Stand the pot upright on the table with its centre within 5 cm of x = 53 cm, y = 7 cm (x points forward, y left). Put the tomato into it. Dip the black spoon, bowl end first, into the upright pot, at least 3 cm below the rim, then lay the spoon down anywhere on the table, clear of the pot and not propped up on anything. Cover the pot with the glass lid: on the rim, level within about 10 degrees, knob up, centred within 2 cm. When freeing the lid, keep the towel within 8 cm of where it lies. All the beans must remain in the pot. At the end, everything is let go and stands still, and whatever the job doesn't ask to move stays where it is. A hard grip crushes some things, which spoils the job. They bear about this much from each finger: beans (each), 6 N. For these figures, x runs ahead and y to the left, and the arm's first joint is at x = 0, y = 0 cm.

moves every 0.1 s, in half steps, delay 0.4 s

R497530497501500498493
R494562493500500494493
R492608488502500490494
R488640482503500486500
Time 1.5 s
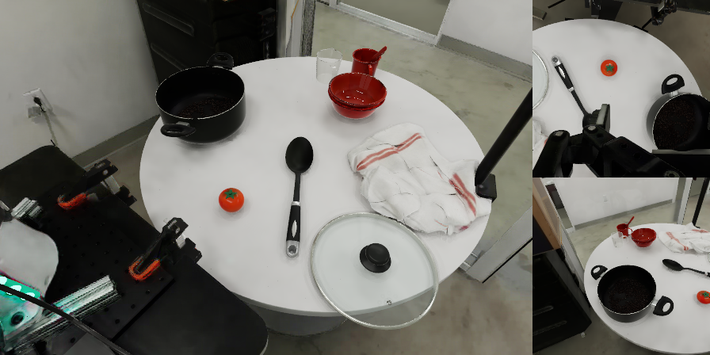C549 R486532372475597494418482555089e419437298

R486660477502500484500
R485668472501500483500
R485670472501500483500
R488668476501500483500
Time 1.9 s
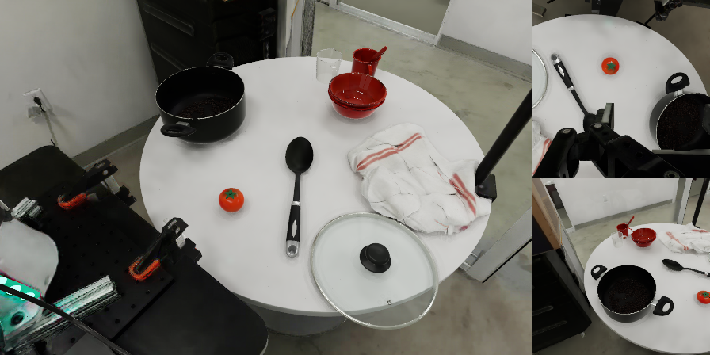C549 R486541372477597496418483555082e419437298

R489668478501500483500
R491670481501500483500
R490672483502500486500
R491674485502500486500
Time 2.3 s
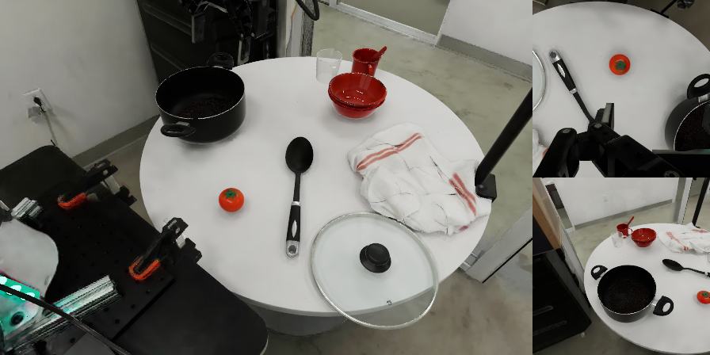C549 R483567369484599497418488556082e422437302

R491674490501500487500
R492678493500502489500
R495674496501500492500
R499672497500500494500
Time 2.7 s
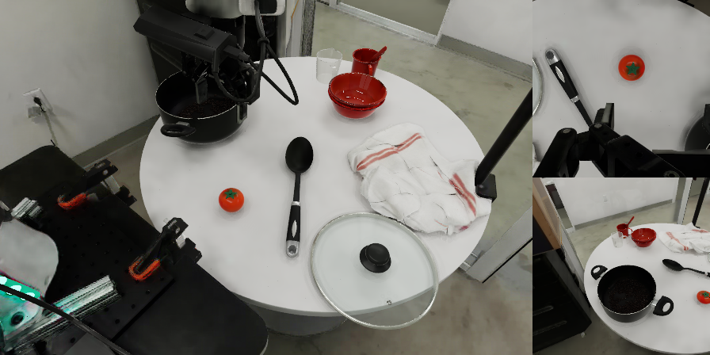C549 R482589365492600499417494555082e429440311

R506648500
R513624505
R518582509
R517546511
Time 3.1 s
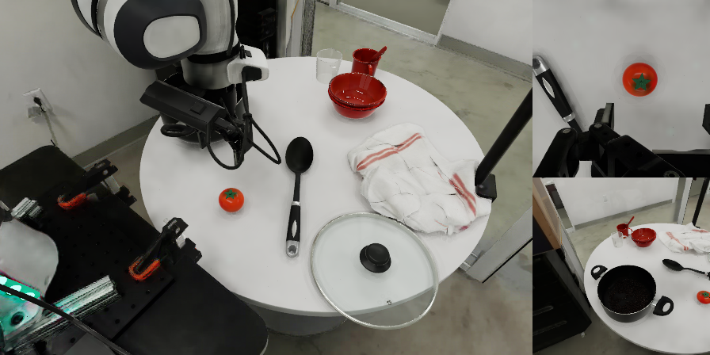C549 R479616362498600499417499556082e443451331

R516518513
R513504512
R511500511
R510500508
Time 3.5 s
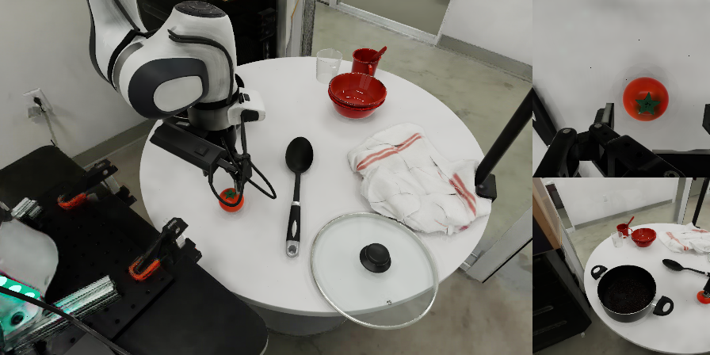C549 R478633361499600498417500556082e454464342

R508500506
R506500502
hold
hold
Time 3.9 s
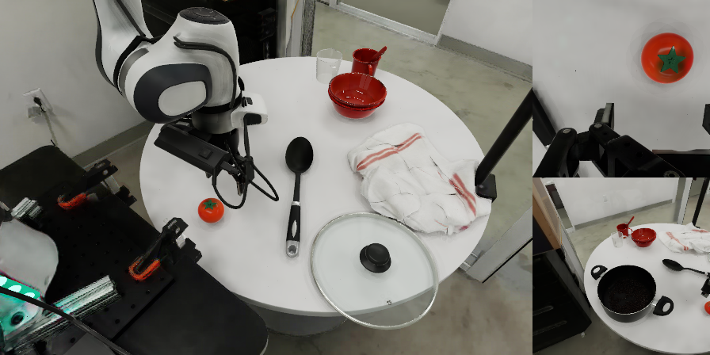C549 R479635362499600499417500556082e455466343

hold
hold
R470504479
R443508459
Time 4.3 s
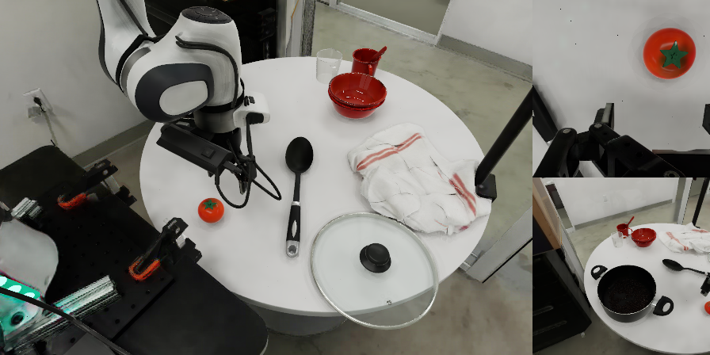C549 R480635363500600500417500556082e455466343

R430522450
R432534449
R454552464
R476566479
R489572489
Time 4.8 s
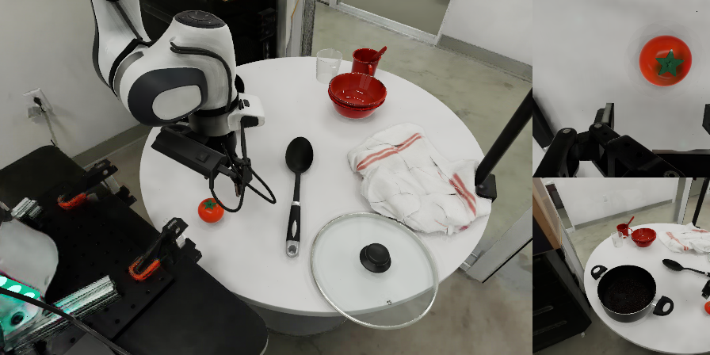C549 R477636361500600500417500556082e456468343

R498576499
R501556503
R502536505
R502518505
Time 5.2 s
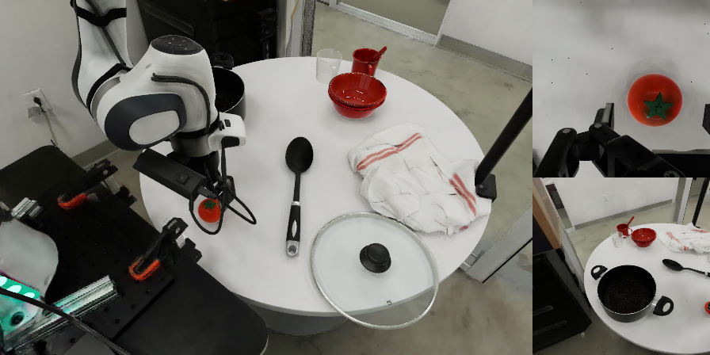C549 R470641356500600499417500555082e459472346

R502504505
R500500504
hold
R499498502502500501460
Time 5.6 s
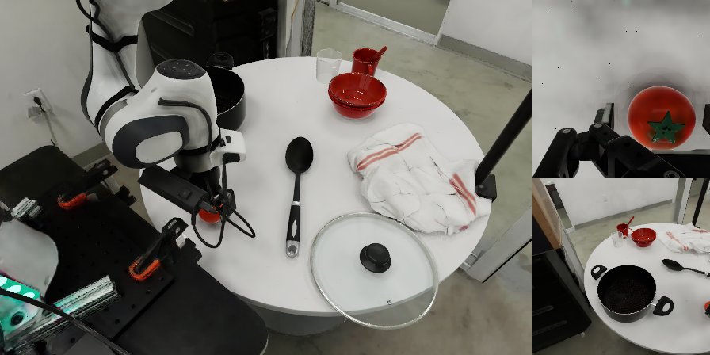C549 R469651355500600499417500556082e463482349

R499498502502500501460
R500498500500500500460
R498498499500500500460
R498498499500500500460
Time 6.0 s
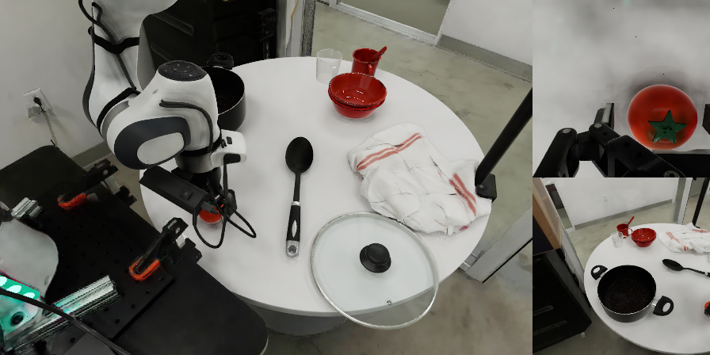C549 R469651355500600499417500556081e463483350

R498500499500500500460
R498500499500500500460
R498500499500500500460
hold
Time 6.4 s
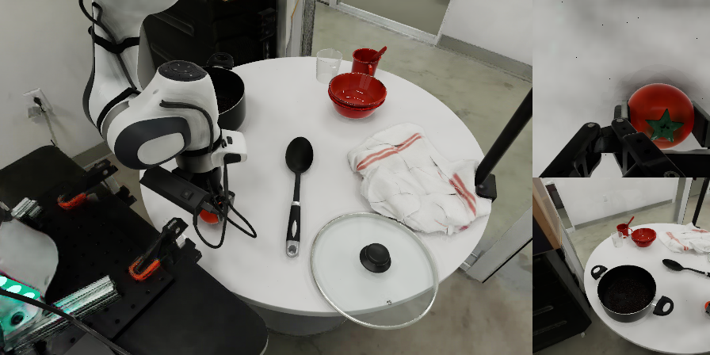C549 R470651355500600500417500556055e464483349

hold
R500500496
R500500496
R500468496
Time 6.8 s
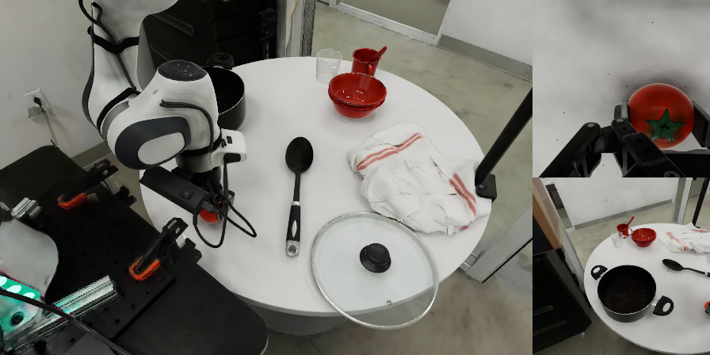C549 R469651356500600500417500555055e464483349

R500436496
R498386504500494500490
R497342514500492500490
R486322544497486501490
R476316570497480501490
R460342607497474501490
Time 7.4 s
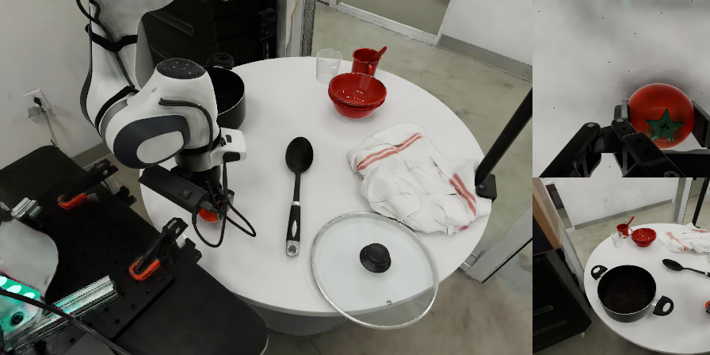C549 R470649356500600500417500556055e462479348

R451368631499474502490
R446406647498474504490
R451434655497474503490
R462454662497472503490
